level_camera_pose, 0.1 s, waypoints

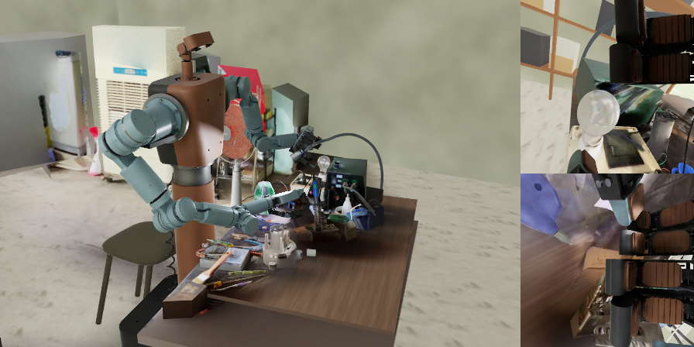R 126 825 1761, 26 96 -14, -94 22 -25, 0, tips -68 -88 89, -68 -96 101, -41 -91 85, -14 -82 62, 5 -92 53. L 233 698 2079, 76 60 -25, 1 -40 -92, 147, tips -81 47 121, -118 210 87, -92 222 82, -12 82 61, 8 92 53. Camera 842, 0 34 94, 100 0 0
R532706690526596486406522475000t500500500i500500500m500500500r500500500l500500500 L558675770576560475501460408147t500500500i500500500m500500500r500500500l500500500

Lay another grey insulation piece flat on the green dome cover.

R532705690526596487406522475000m500501499l500500499 L559674770576560474501460408147
